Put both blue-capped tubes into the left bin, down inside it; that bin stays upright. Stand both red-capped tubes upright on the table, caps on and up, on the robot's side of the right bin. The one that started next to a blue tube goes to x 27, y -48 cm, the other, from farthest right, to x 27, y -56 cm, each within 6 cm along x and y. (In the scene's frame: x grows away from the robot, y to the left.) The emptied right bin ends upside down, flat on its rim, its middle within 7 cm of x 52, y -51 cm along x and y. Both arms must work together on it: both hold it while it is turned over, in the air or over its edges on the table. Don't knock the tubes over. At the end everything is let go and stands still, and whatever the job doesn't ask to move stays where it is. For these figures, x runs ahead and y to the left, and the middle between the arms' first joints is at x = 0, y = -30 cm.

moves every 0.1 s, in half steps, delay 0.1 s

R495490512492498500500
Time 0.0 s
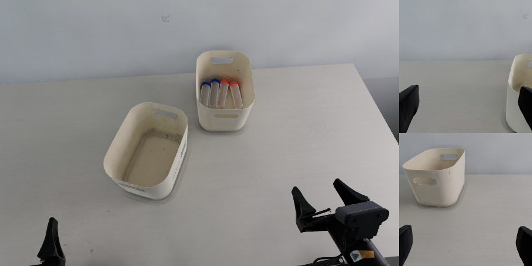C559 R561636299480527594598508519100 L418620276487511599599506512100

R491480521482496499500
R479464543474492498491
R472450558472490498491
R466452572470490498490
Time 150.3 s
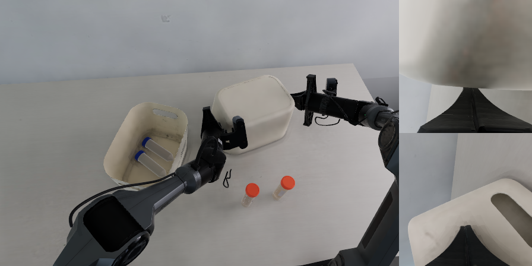C559 R566658381429542557516588456000 L507663359508553584522582447000

R487506475490492497500 L525494487504508496500
R485506477492492498500 L525494487502508498500
R487510475490494497500 L525498487502508498500
R488512473488494495500 L525502483502510498500
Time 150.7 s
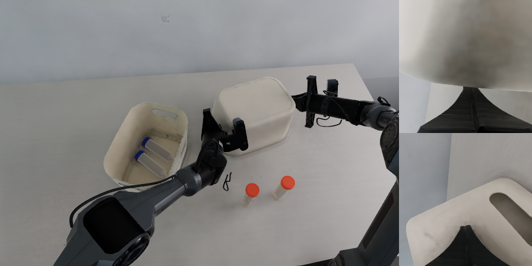C559 R566659380430544556518587454000 L508663358509552585523582447000

R487512475490494497500 L525502485500510498500
R487508477492494498500 L525496485500510498500
R487504479492494500500 L525490489500510498500
R485506479494492500500 L525490489502510498500
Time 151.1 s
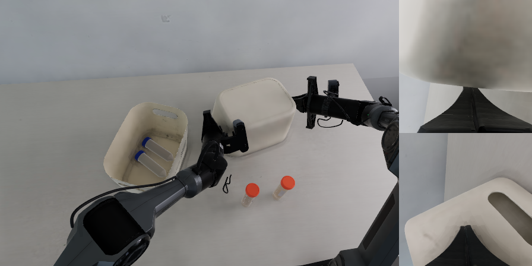C559 R566659379431546555518586452000 L508664357509552585523582447000

R485506481494492500500 L525492491502510498500
R485506483496492500500 L523492491502510498500
R485506483496492500500 L523490491502510498500
R485504483496492500500 L522490493502510500500
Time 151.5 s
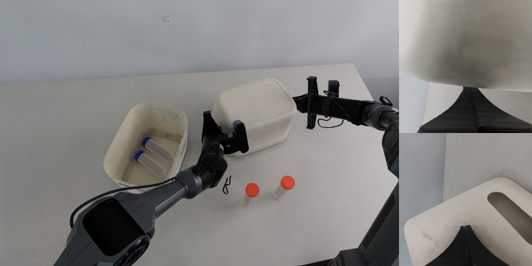C559 R566659378431546555519585452000 L508664356509552585523582447000

R485504483496494500500 L522490493502508500500
R485506483496494500500 L522490495502508498500
R485506483496492500500 L522490495502510498500
R485506485496492500500 L522490495502510498500
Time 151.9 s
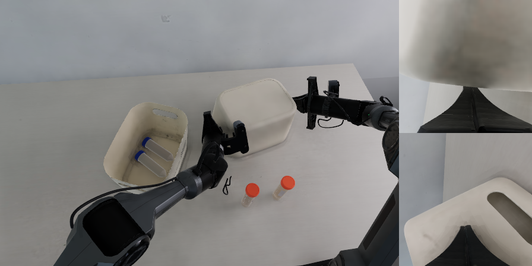C559 R566659378431547555519585451000 L508664356509552585523582447000

R485504485496492500500 L522490495502508498500
R485504485496492500500 L522490495502508498500
R485504485496492500500 L522490495502508498500
R485504485496492500500 L522490495502508498500
R483504489496492500500 L520494499502510498500
R480502493496492500500 L518498503502508498500
R478502501496492500500 L515498511502508498500
R473502508496492500500 L511498521502508498500
R471502516496494500500 L508496529502510498500
R467502518496494502500 L504496534502510500500
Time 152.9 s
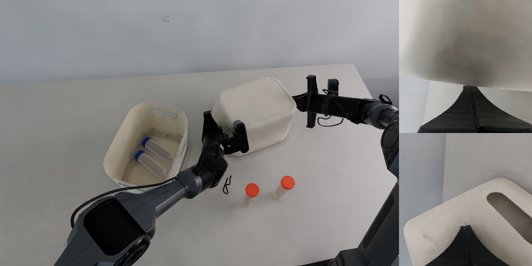C559 R566659381431547555519585451000 L508664357510552585523582447000

R465502516496492502500 L500496534502508500500
R465502512498490502500 L500494532502506500500
R470502502498490502500 L503492524
R472504494498490502500 L505492516
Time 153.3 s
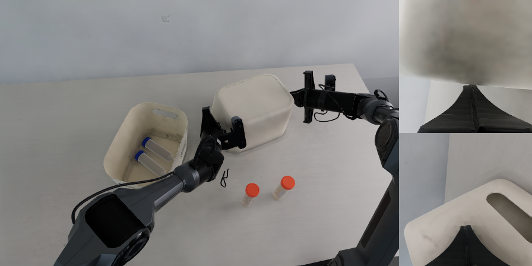C559 R565659384432547555519585451000 L507665361510553584522582447000

R478502497496492502500 L497492512
R484502501496492502500 L489492511
R490502503496492502500 L483494509
R496502504498492502500 L478494507
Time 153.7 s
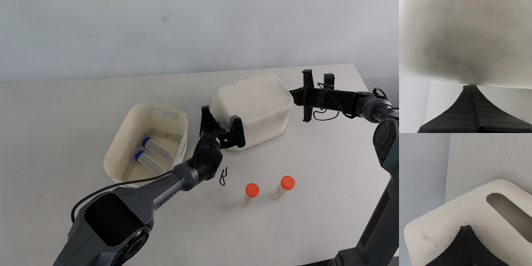C559 R565659385431548554519585450000 L507665361512553584522581446000

R508498506498494502500 L474480506
R519492509 L471468508
R537476510498500498514 L470434504504498500514
R555460511500504496510 L466402502506496500513
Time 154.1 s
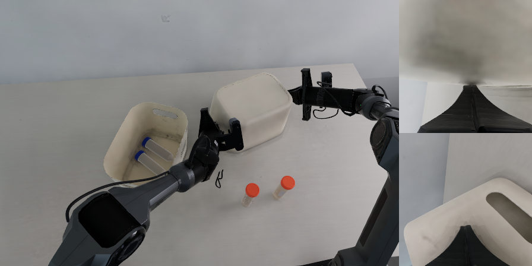C559 R564659385427548549521584450003 L507665359516554583520580444003

R568436510502512496526 L458378497506494500528
R576418509504518494519 L448376491506492502519
R588404509509524491531 L437396486504488504529
R593396514511528489522 L429414484502486506520
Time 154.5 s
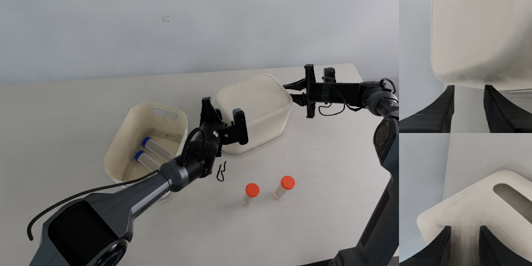C559 R566651383426549547523583449038 L509645355522552583521580444040

R581420517511526491512 L430448498502486508510
R569448518508522492500 L433474510501484510500
R559470520506518494500 L439492518501484510500
R555476519506518494500 L441498520502484508500
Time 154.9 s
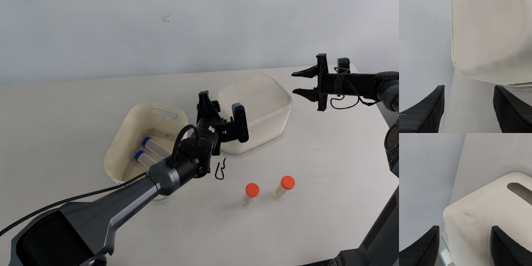C559 R569644383429550550523583449050 L507639352522552583520581444050

R555476519506518494500 L443498521502484508500
R555478519508518494500 L443496521502484508500
R549480519506516494500 L449494521502486506500
R533484514506512496500 L463494516502490504500
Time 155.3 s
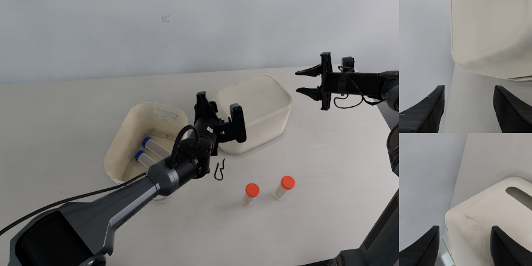C559 R574642385432550554521584450050 L504639353517552584521581445050

R515490509504506498500 L477498509502494502500
R504498504 L492500504
hold
L506498498
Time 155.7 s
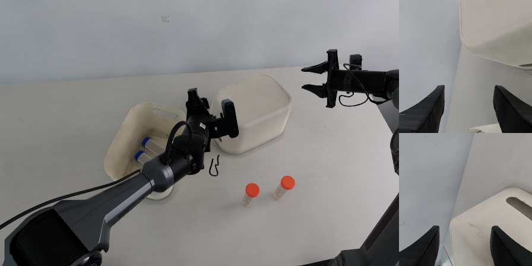C559 R576641386434550556521584450050 L500639354514552584521582446050

L504498498
L504498498
L504500498
L504500498
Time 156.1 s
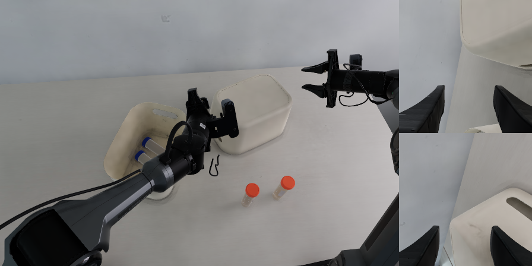C559 R576641386434550556521584450050 L500639354514552585522582447050

L504500498
L504500498
L504500498
hold
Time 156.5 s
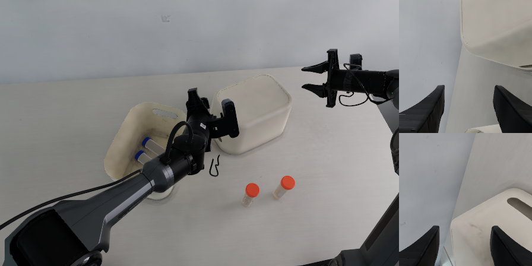C559 R576641386434549556521584451050 L500639354514551585522582447050

hold
hold
hold
hold
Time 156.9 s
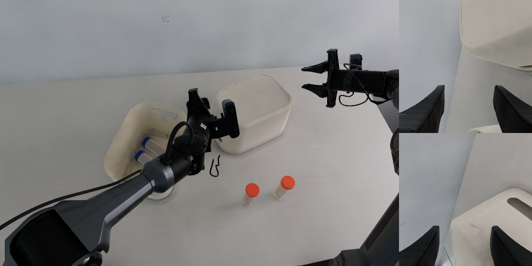C559 R576641386434549556521584451050 L500639354514551585522582447050

hold
hold
hold
hold
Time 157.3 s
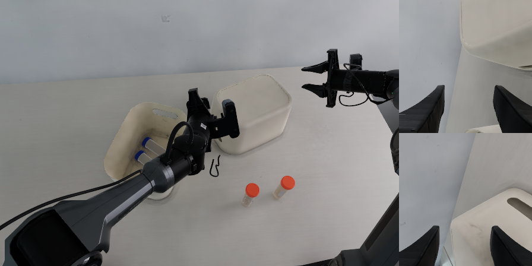C559 R576641386434549556521584451050 L500639354514551585522582447050

hold
hold
hold
hold
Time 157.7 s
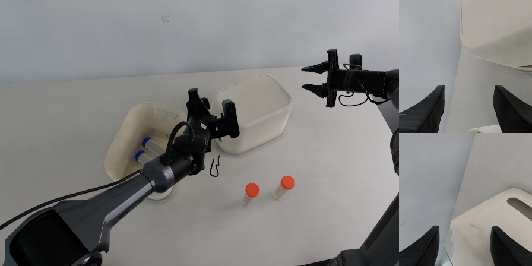C559 R576641386434549556521584451050 L500639354514551585522582447050

done
